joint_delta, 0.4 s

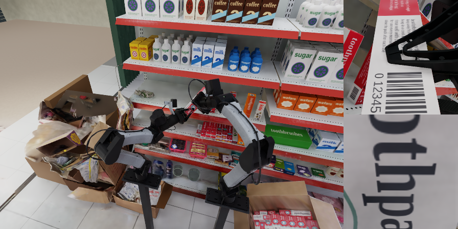R joints 38 72 87 -48 -4 54, 278 5 362, 61 57 -55, 5 -72 -70, 42. L joints -29 52 23 47 18 -34, 256 28 335, 64 -71 29, -74 -49 46, 31. Camera -564 -102 914, 77 22 -60, 27 -96 0

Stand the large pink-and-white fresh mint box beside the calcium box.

R500500500499501501491 L500500500500499501497
